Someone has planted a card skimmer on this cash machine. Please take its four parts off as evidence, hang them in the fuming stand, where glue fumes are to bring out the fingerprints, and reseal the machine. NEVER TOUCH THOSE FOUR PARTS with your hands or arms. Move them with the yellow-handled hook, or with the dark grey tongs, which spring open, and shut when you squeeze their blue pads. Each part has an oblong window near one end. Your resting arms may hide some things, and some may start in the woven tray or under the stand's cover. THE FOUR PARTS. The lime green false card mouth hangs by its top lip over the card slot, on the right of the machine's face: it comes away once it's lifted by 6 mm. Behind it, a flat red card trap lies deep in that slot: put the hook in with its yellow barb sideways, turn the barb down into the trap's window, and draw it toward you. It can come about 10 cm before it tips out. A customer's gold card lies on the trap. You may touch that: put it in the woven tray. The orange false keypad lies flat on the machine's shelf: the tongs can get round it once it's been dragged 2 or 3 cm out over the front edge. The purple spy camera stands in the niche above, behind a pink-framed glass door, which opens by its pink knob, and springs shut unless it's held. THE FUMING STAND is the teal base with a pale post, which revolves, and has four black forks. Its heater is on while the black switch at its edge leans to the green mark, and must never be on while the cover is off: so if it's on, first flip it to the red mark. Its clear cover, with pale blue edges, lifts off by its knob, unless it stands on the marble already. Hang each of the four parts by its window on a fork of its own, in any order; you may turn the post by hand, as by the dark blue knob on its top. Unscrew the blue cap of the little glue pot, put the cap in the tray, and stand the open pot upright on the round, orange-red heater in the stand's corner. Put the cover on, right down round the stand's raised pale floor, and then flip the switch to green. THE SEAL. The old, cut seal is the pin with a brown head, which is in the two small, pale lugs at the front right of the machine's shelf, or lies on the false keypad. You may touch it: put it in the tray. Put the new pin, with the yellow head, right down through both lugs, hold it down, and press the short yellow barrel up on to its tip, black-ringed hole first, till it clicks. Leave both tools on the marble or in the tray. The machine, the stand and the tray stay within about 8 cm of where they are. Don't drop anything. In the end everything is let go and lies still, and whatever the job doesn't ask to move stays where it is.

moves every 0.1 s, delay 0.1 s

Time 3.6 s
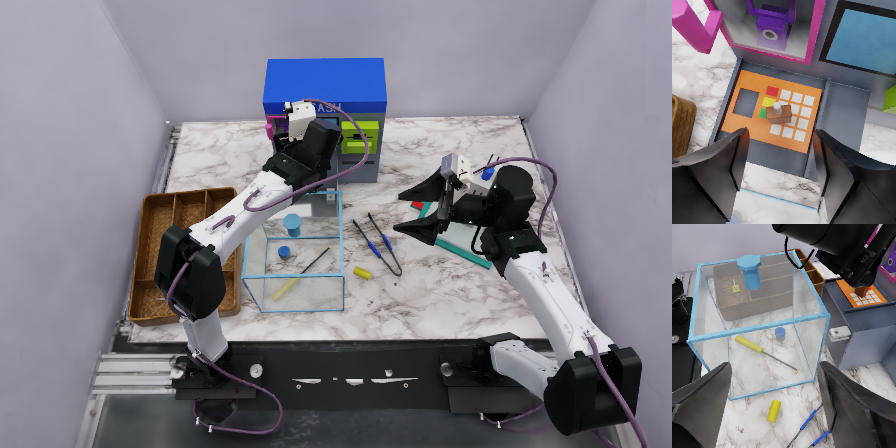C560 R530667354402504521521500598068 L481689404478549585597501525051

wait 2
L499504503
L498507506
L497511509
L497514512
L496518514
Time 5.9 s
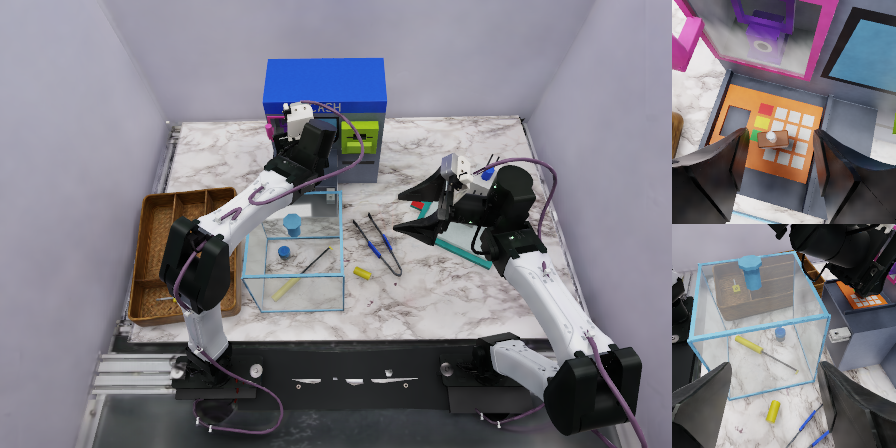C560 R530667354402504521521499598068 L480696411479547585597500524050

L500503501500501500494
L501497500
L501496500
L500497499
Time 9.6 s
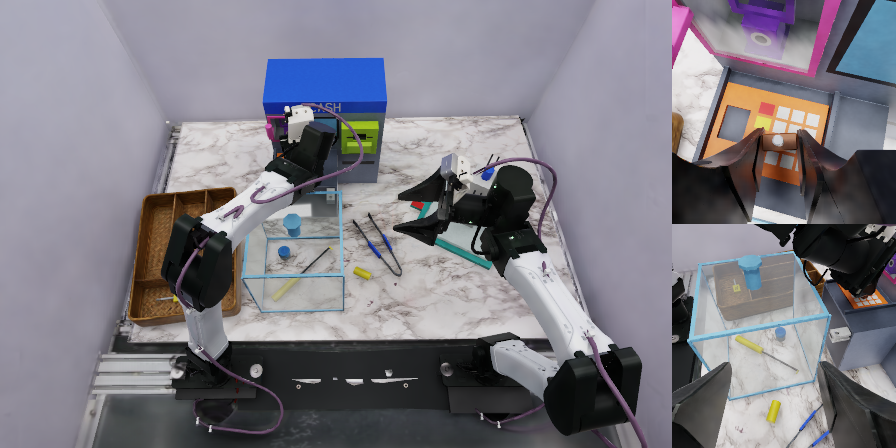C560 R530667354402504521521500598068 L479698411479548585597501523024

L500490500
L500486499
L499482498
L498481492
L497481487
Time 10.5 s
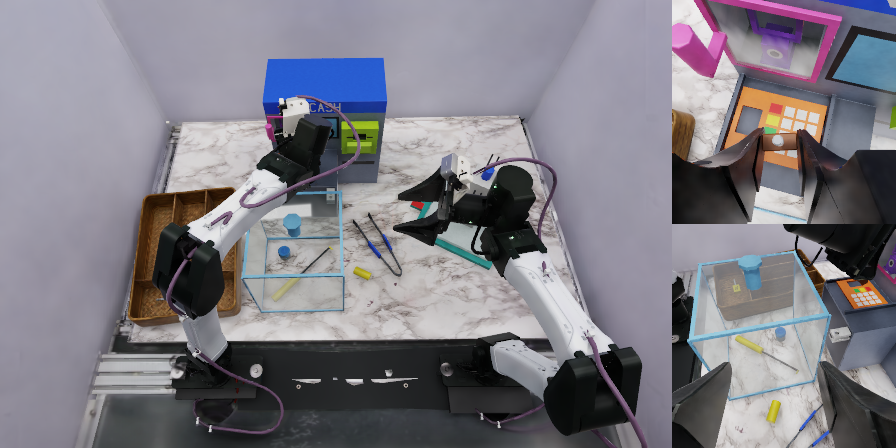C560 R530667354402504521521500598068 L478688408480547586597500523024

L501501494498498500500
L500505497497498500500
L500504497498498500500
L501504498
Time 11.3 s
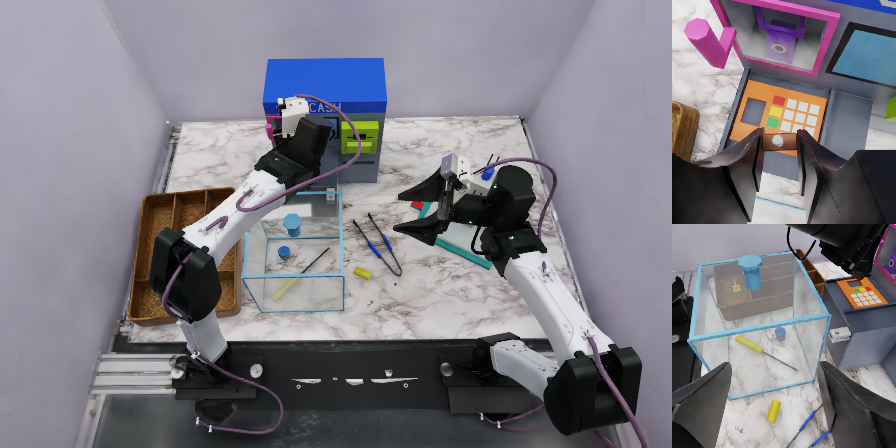C560 R530667354402504521521500598068 L479686405479547586597500524024

L501506501
L500506501
L501505501
L501505501
L501505501
L500504501
L500502500
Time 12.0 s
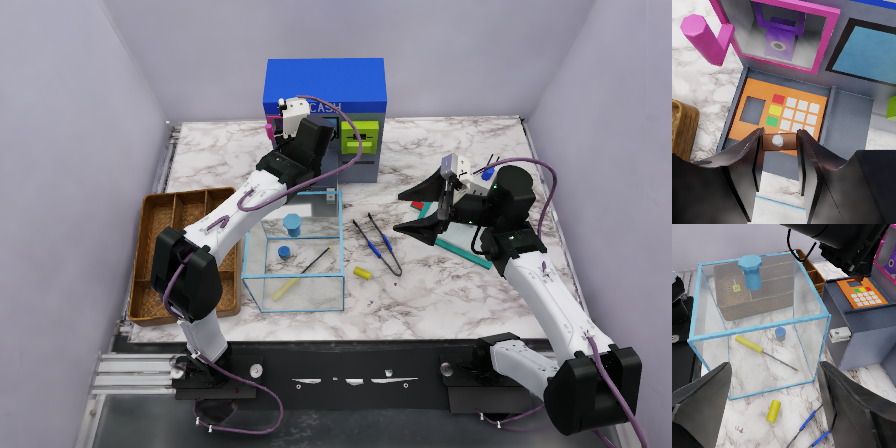C560 R530667354402504521521500598068 L479687405479548585597500524024

hold
hold
L491498497497496498500
L483494494495491495500
L474491491493486492500
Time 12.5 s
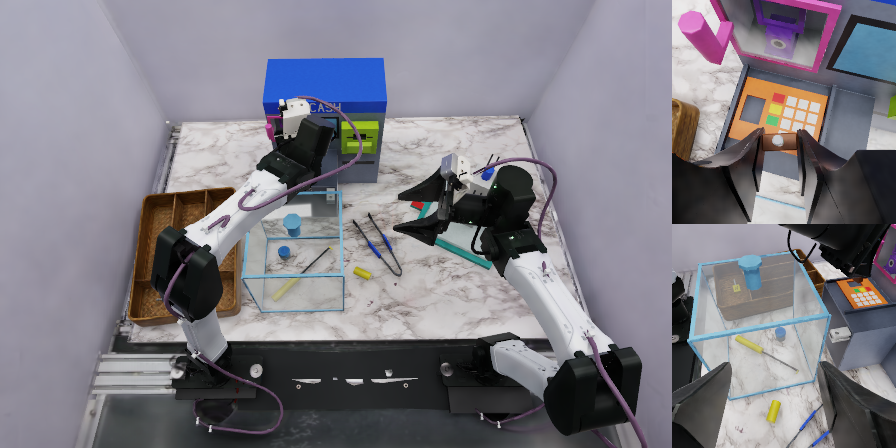C560 R530667354402504521521500598068 L479687405478549584597500525024

L468489490491483490500
L460493488489481490500
L458498485487480490500
L458505482485480489500
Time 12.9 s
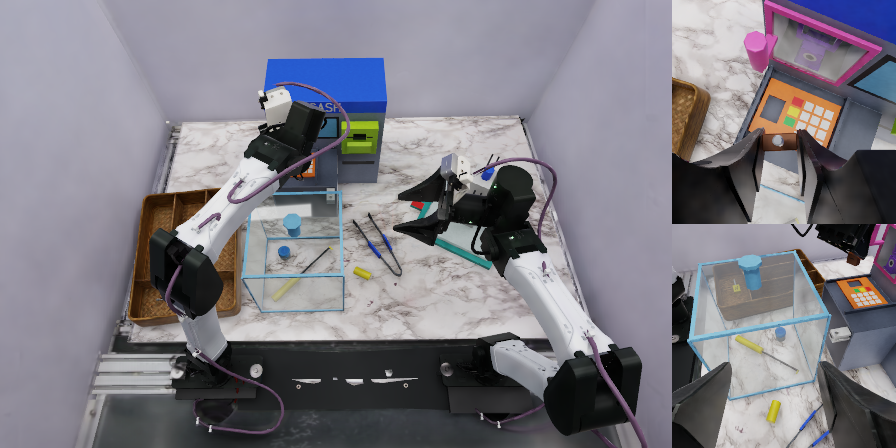C560 R530667354402504521521500598068 L471681404471555578592493539024

L459510481484480488500
L458516481484481487500
L457520481484481486500
L457524482485482486500
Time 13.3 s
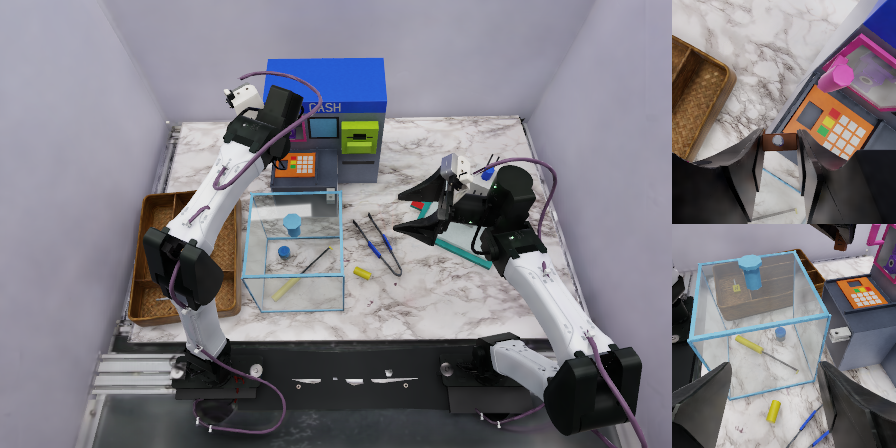C560 R530667354402504521521500598068 L458681402462565565581490558024

L459525484486482486500
L462528486487483486500
L463530488488484486500
L474525490490488488500
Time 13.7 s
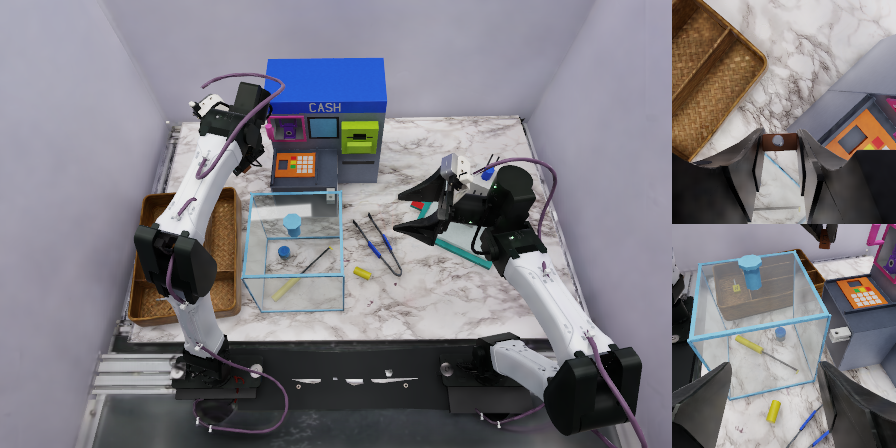C560 R530667354402504521521500598068 L444687400458576550567489573024

L474528490490489488500
L474533489489489489500
L475534489490489489500
L471537488489488489500
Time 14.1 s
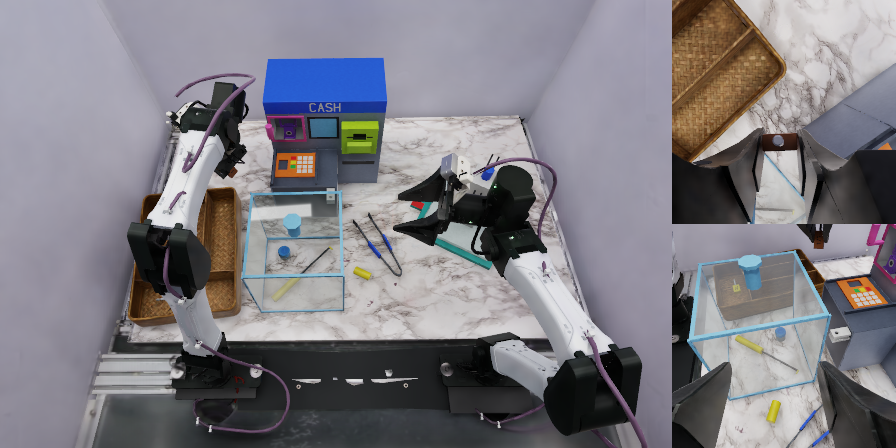C560 R530667354402504521521500598068 L435691399459582541556487582024

L469537489489487488500
L473533490490489489500
R486501499500498500500 L471535490490488488500
R471502499500497500500 L471536489490488488500
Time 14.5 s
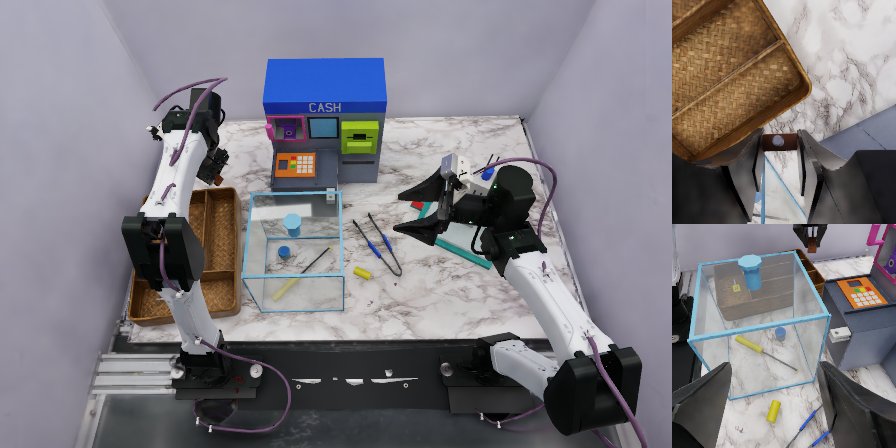C560 R530667354402504521521500598068 L424699399461587530544490589024

R463502499500496500500 L473535489490488488500
R459499501502496501500 L471536489490487487500
R460493505504498501500 L471536489490487487500
R461488506505498502500 L474532489491488487500
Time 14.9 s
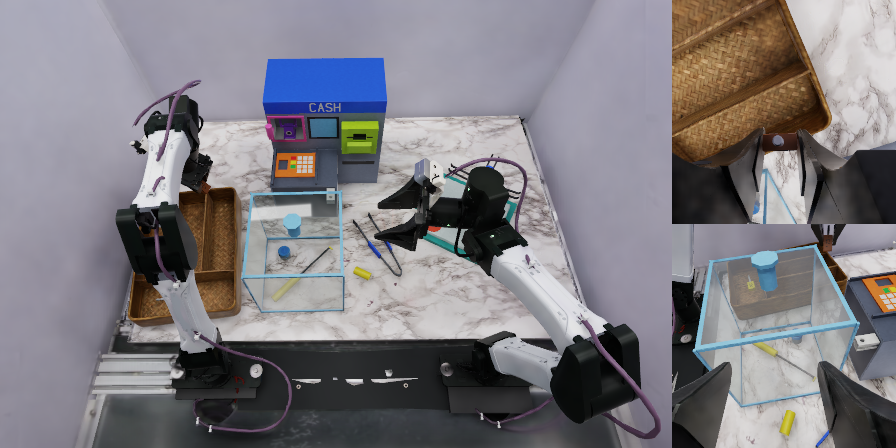C560 R519672352401507513514505599068 L414708398465592518532493595024

R458484506506498503500 L477530490492489488500
R457484506507498504500 L481528492494490489500
R461484505506498504500 L487523494495492491500
R463484505506498504500 L493522495497494492500
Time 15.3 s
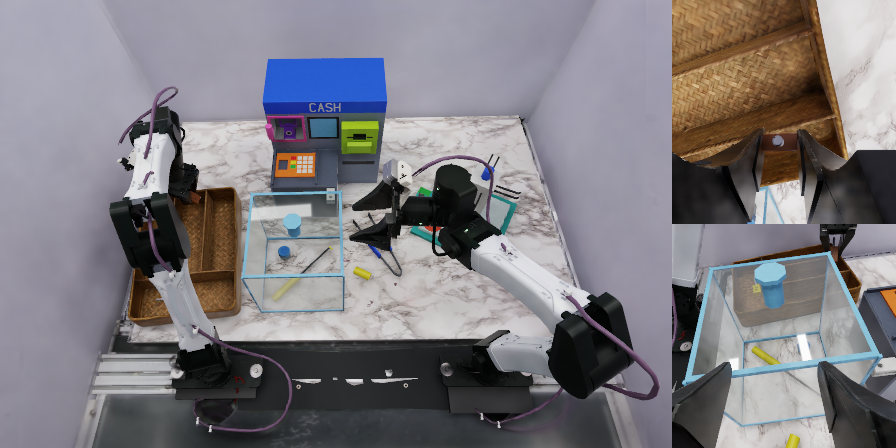C560 R506674352401509509509505599068 L405718397470595507521499598024

R465482505506498505500 L497520497498496494500
R466481505506498505500 L501519498500497495500
R466481503506498505500 L502522496499498495500
R466482503505498505500 L503526493498498495500
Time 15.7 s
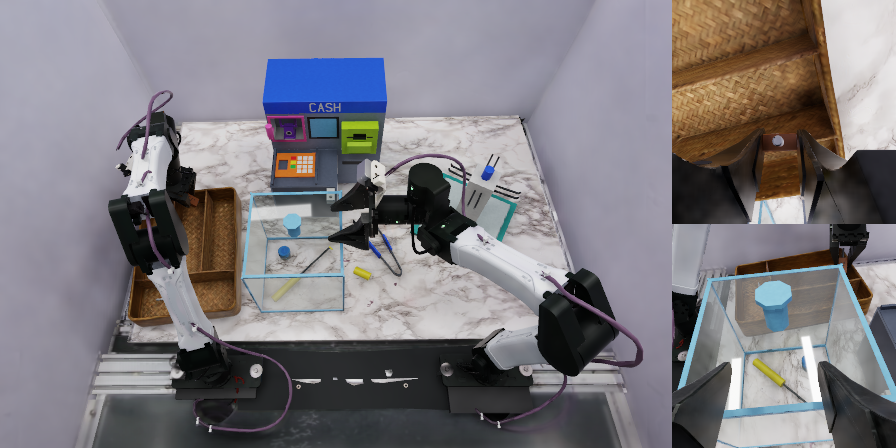C560 R496675352401509505505505600068 L403723398472596506518499598024

R465482502505497505500 L503526493498498495500
R465482503505497505500 L502525494498498496500
R469483503505497505500 L502523494498498496500
R474482502505498505500 L502521494498499496500
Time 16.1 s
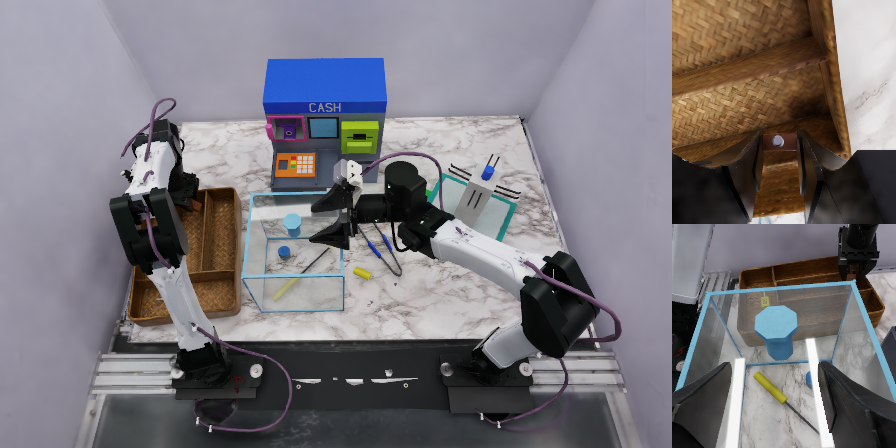C560 R486676352400510501501505600068 L403728397473596506518499598024

R482481501505499506500 L502517494498499496500
R489480501505500506500 L502517493498499496500
R493479501505500506500 L502518493498499496500
R495480502505500505500 L503519491497499496500
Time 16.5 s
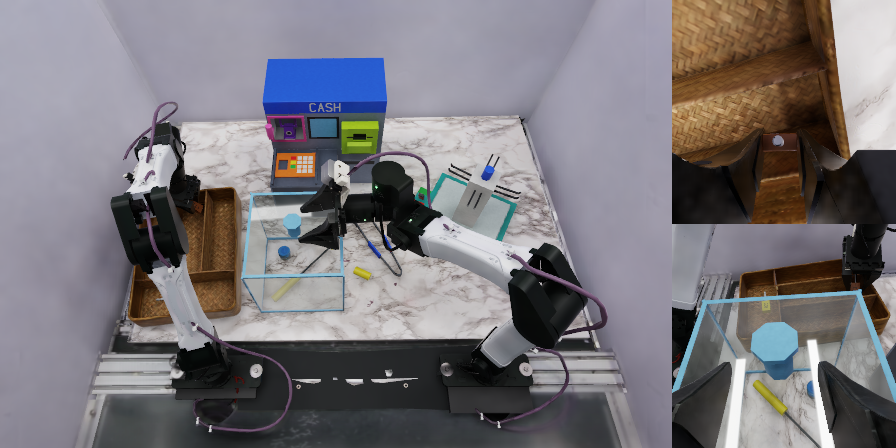C560 R482676352400510500500504600068 L403731398472596507518498598024

R495481501505500505500 L503516491497499496500
R495481501505500505500 L503516491497499496500
R496483501504500505500 L503516491497499496500
R497489500503499503500 L503518491497499496500
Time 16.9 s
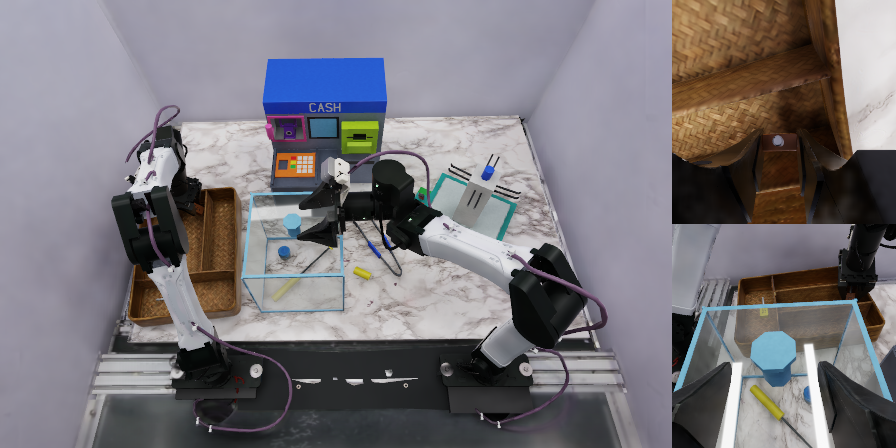C560 R481673353400507500500502600068 L403734398472596507518498598024

R499495500 L503517491497499496500
L503515491497499496500
L503511491497499496500
R500503500 L503509490497499496500
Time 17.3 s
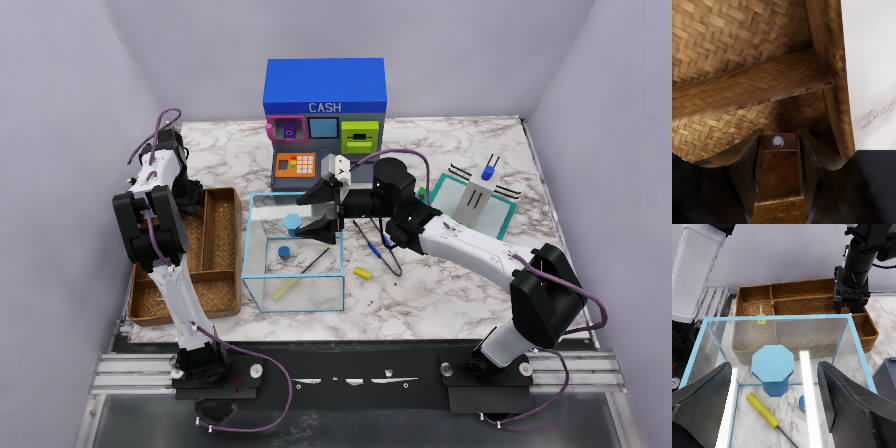C560 R480671353400504500500499600068 L403736398472596507518498598024

R500503500 L503509490496499496500
R500502500 L503509489496499495500
L503508490496499496500
L502506491497499496500
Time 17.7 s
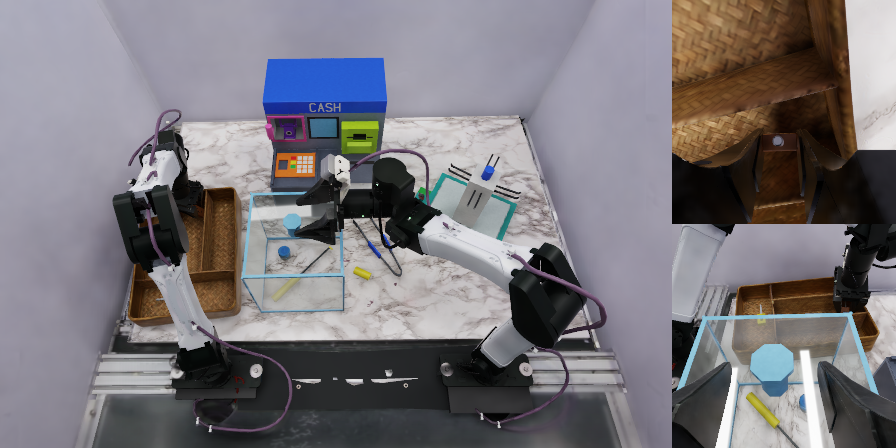C560 R480671353400505500500500600068 L403737398474596507517498598024

L502503494498499498500
L502500497
L501499498
hold
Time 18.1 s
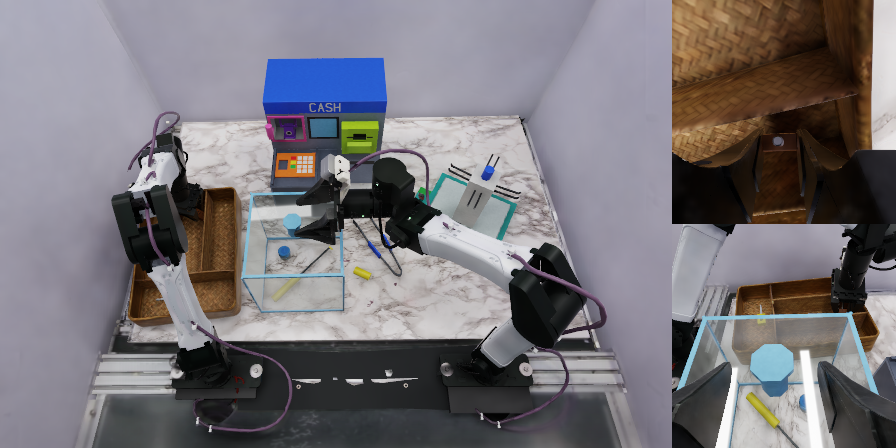C560 R480671353400505500500500600068 L403739396476597505516499599024

hold
hold
hold
hold
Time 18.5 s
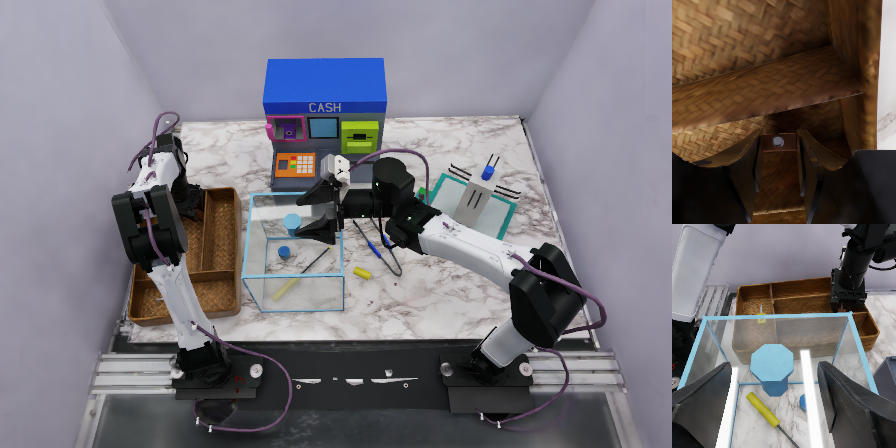C560 R480671353400505500500500600068 L403739396476597504516500599024

hold
hold
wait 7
L499499501500500500514
L499499501500500500514
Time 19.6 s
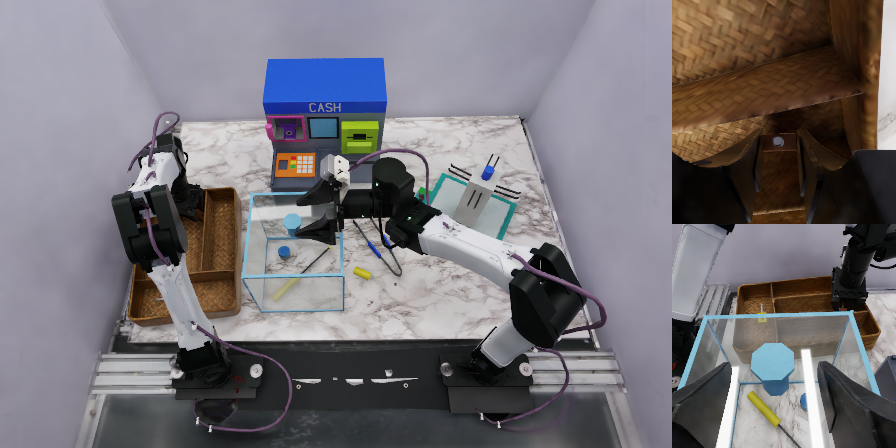C560 R480671353400505500500500600068 L403739396476597504516500599024

L500499501500500500512
hold
L500499502
L499499502
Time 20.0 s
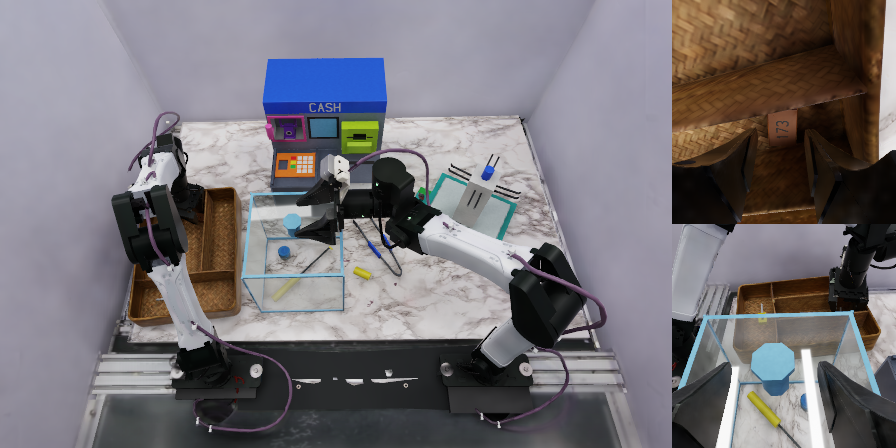C560 R480671353400505500500500600068 L403739396476597504516500599037

L499499502
hold
hold
hold
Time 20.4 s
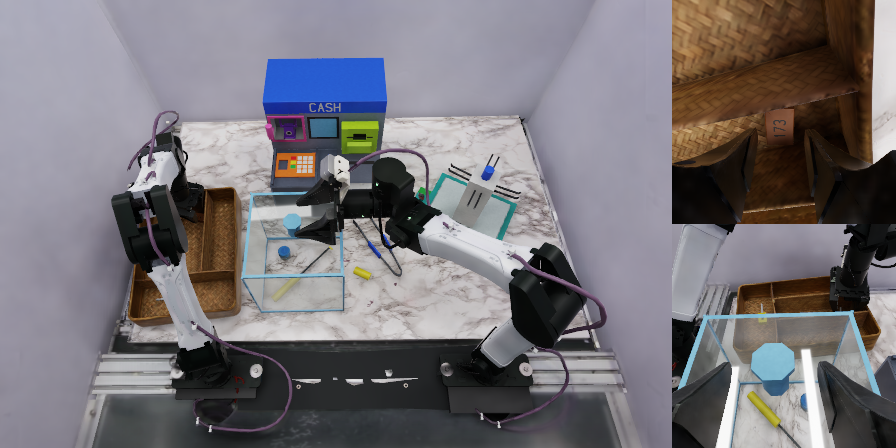C560 R480671353400505500500500600068 L403738396476597504516499599037

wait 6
R500502500 L500494500
R499504500 L500488500
R498506500 L501482500
R497508500 L501479499
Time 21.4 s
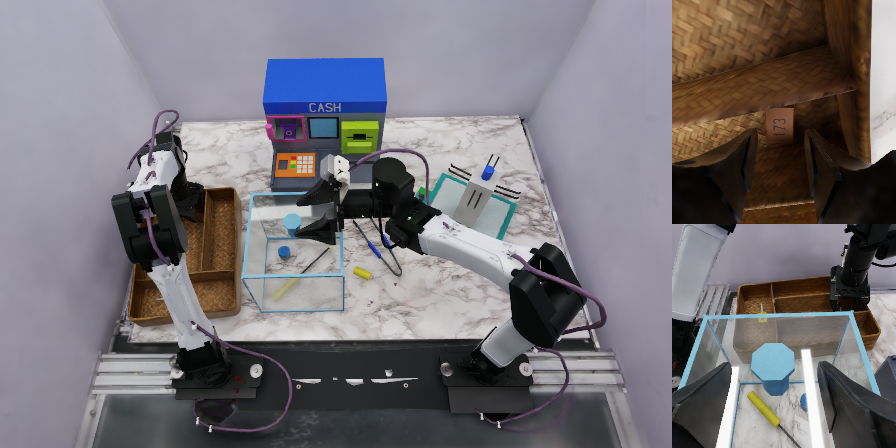C560 R480671353400505500500500600068 L403737397476597504516500599037

R497510500 L501477497
R496512500 L501476496
R495516500 L502470497
R495520499 L502464497
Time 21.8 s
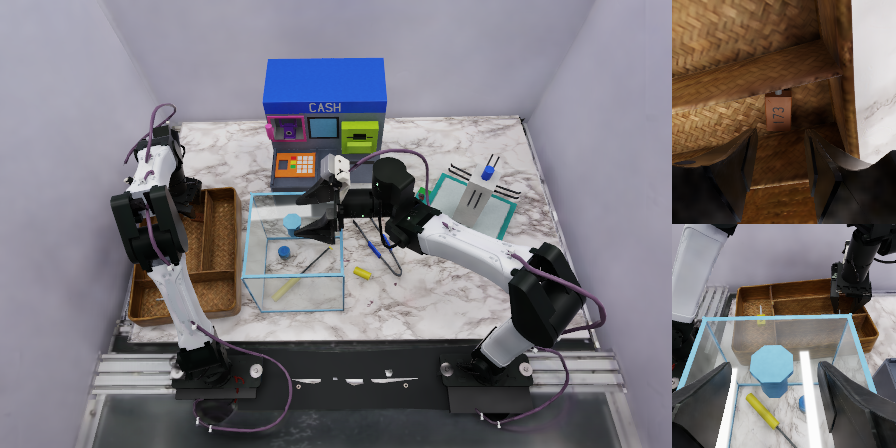C560 R480671353400504500500499600068 L403733397476597503516500599037

R494522498 L502460497
R495523497 L502461495
R496524498 L503465493
R496524498498501498500 L503469493
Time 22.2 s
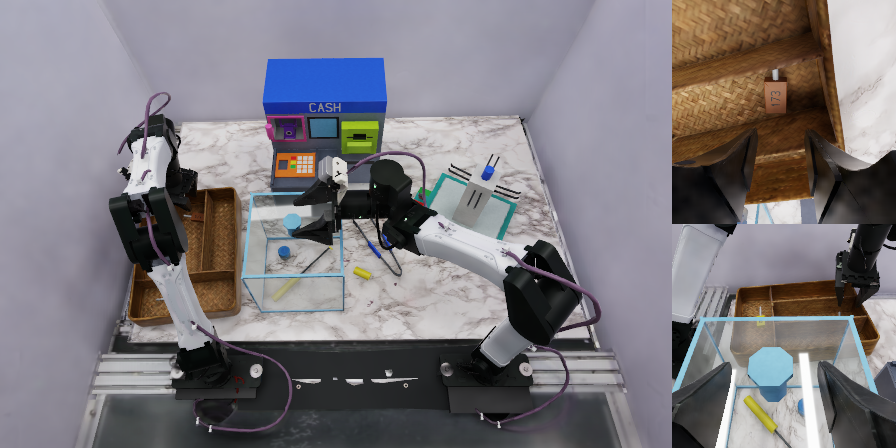C560 R479672353400503499499498600068 L403724398476597504516500599037

R497522499498502498500 L503473493
R497521499498502498500 L502478494
R497522499498502498500 L502484495
R497524500498502498500 L501487496
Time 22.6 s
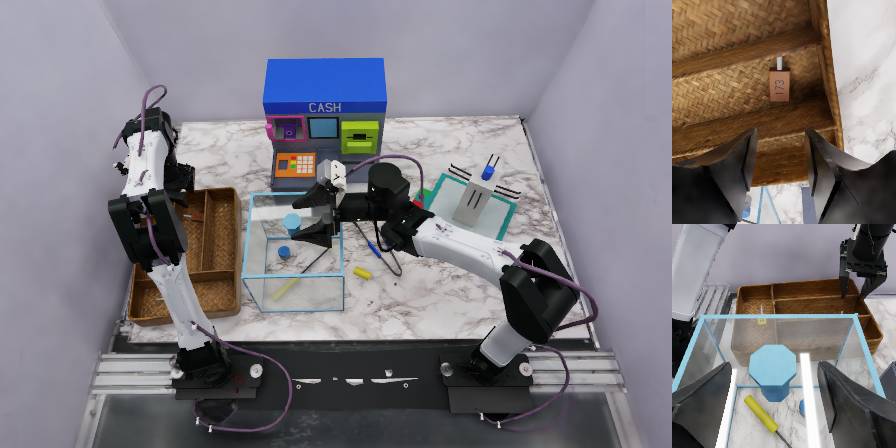C560 R478674353400503498498498600068 L403719397476597503516501599037

R496526500497502498500 L501488497
R496528500497502498500 L501489499503500501500
R496527500498502498500 L501490499503500501500
R497523499498502498500 L501490499
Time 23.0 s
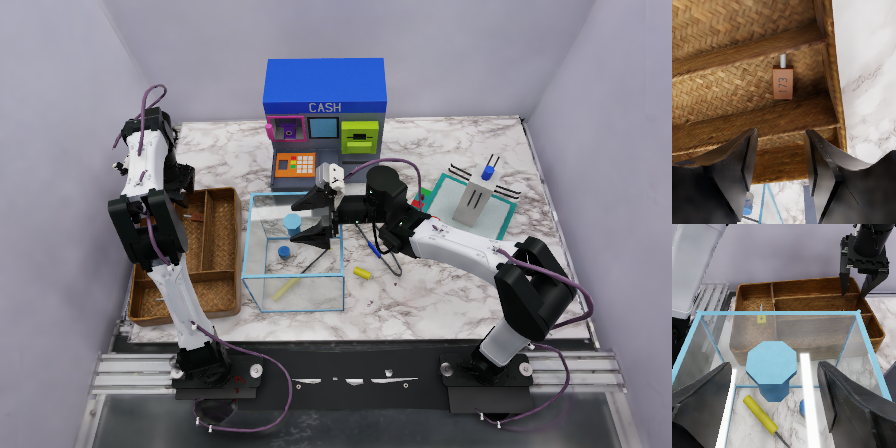C560 R477677353400503498498498600068 L403719396477597502516502599037

R498519499498502498493 L500490499
R499516499498502498493 L500490499
R499516500498502498495 L500493498
R499516500498502498500 L500497498
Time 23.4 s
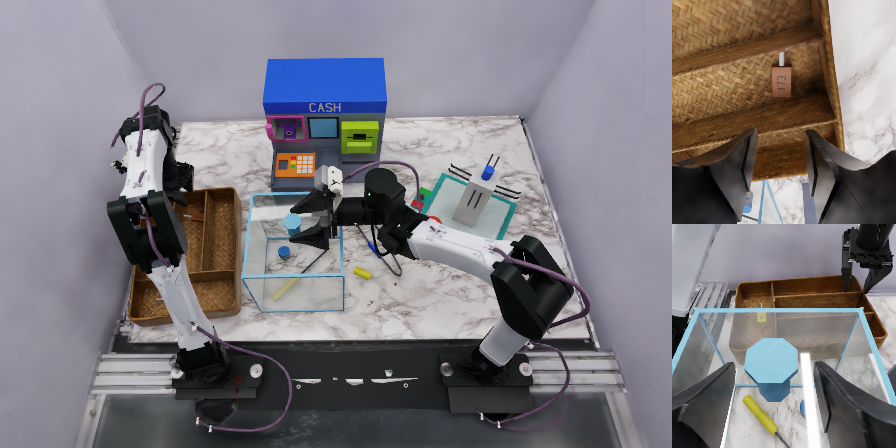C560 R477678353400503498498498600061 L403716396476597504516500599037

R499516500498502498500 L500502498
R500515500498502498500 L500505500
R500511500 L500505500
R500505501 L500504500
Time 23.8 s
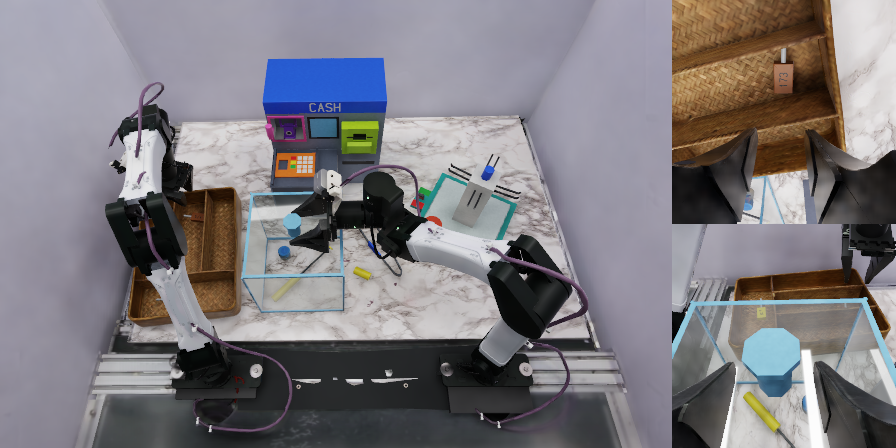C560 R477681352400505499499500600061 L404715396476597505516499599037

L499504500
L499504500
L500503501
R500500499499499500493 L500503501
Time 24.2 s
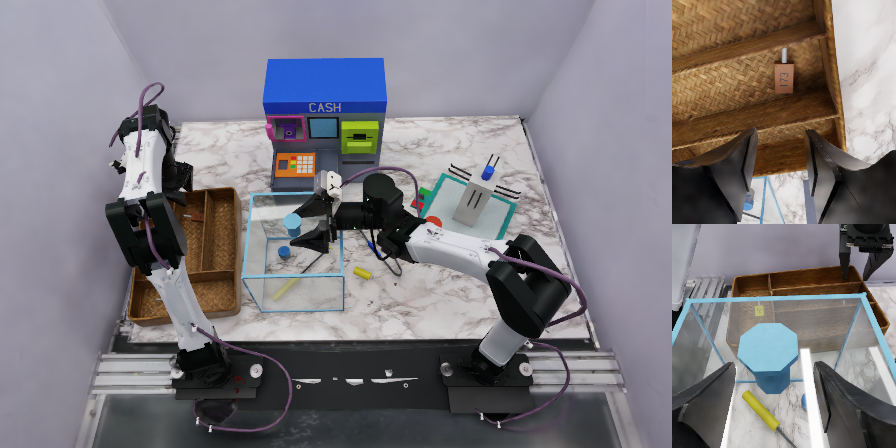C560 R477682353400505500500500600061 L404715396476597505516499599037

R500500499499499500493 L500503501
R500500499500499500494 L499503501
L499503501
L499503501
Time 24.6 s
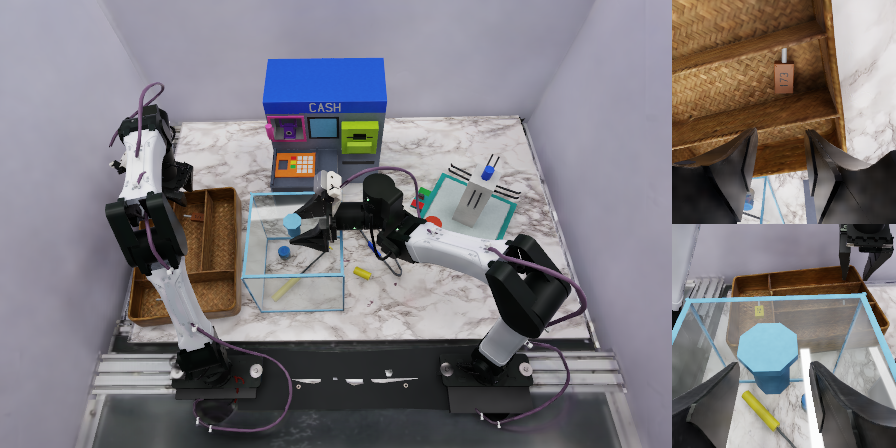C560 R477682353400505500500500600054 L404715396476597505516499599037

L500503501
L500503501
L500503501
L499502501
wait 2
R500499499500500500460
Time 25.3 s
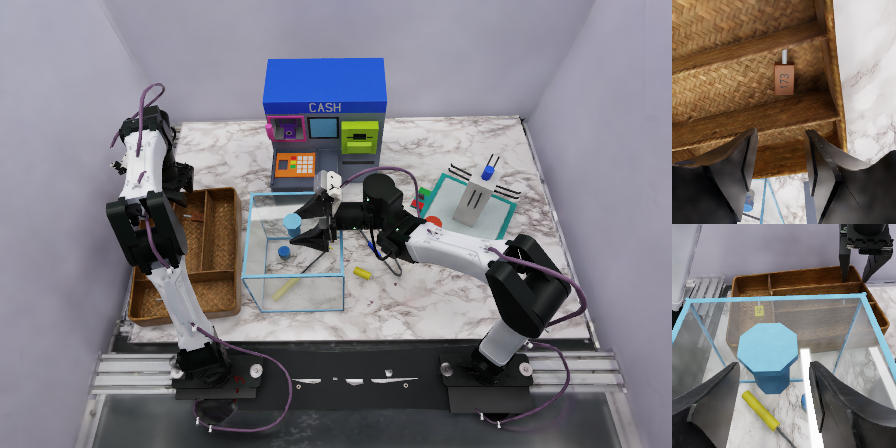C560 R477682353400505500500500600054 L404716396476597504516500599037

R500499500500500500460
R500499500500500500460
R500499500500500500476
R500500501500500500475
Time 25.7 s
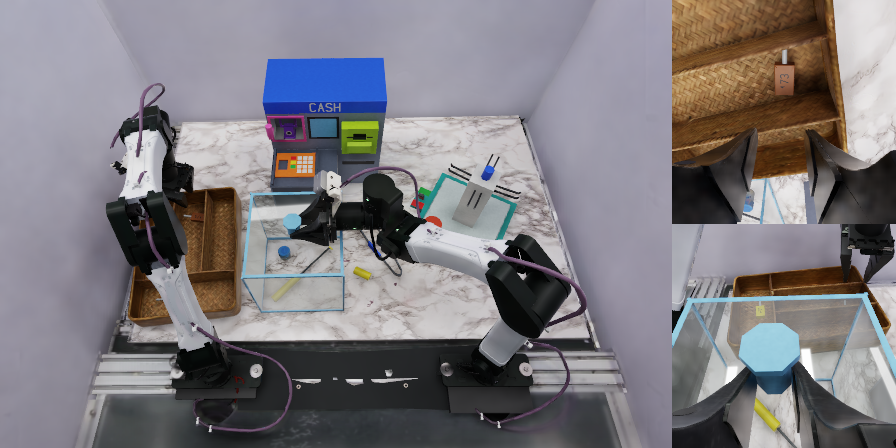C560 R477682353400505500500500600026 L404716396476597504516500599037

R500500500500500500475
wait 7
R500487499
R500476499
R500464498501500501490
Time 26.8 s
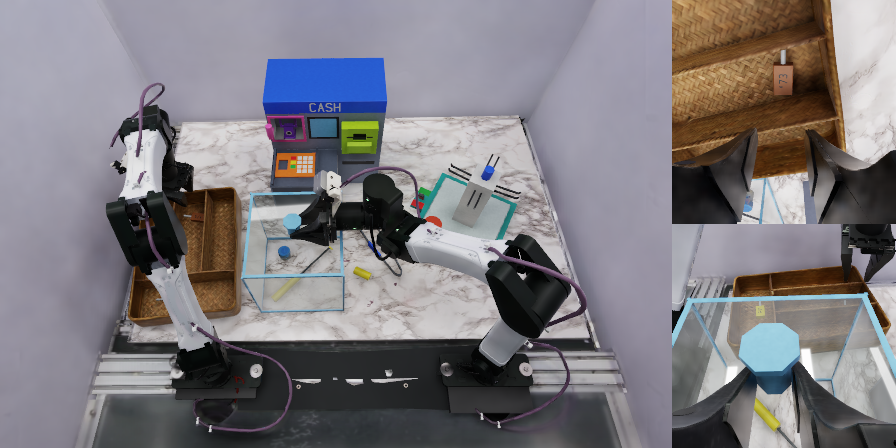C560 R477682353400505500500500600026 L403716396476597504516500599037

R501453497
R502442496502501504490
R503432494503501506490
R510421493504503508490
